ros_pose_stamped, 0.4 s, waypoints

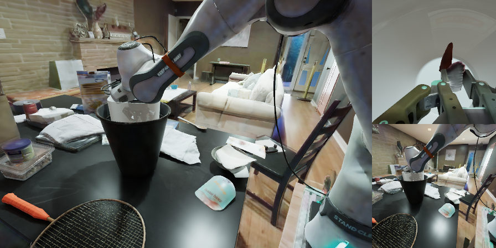R 721 40 180, 21 -27 -94, -87 -49 -6, 25. Camera 159 505 522, 52 -74 -41, -80 -59 6
pose: {position: {x: 0.7207, y: 0.0403, z: 0.1802}, orientation: {x: 0.847, y: -0.503, z: 0.162, w: 0.062}}
gripper: {position: 0.0255}

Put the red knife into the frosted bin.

pose: {position: {x: 0.7264, y: 0.0416, z: 0.1771}, orientation: {x: 0.850, y: -0.502, z: 0.152, w: 0.058}}
gripper: {position: 0.0003}
